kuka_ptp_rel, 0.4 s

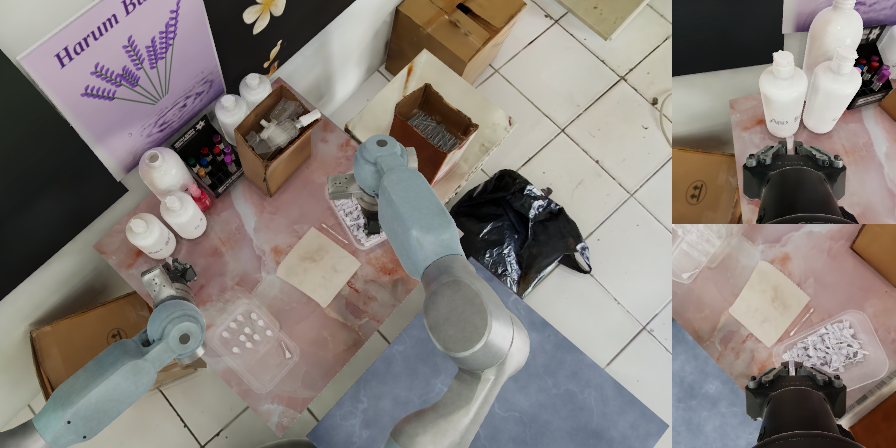R joints -128 -35 64 62 40 -14 -66, 479 -512 63, -10 5 -99, 92 -39 -11, 9. L joints -10 -86 60 -75 -116 6 -74, 615 -102 39, 64 1 -77, 3 -100 1, 12. Camera 213 -298 1233, 26 -13 -96, -44 -90 0

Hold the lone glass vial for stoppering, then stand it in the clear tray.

R: PTP_REL {A1 3.48, A2 6.68, A3 2.44, A4 2.77, A5 3.66, A6 5.19, A7 -1.22}
R: GRIP(0.0)
L: PTP_REL {A1 -2.50, A2 8.62, A3 0.11, A4 -14.78, A5 1.24, A6 5.63, A7 6.92}
L: GRIP(0.0)
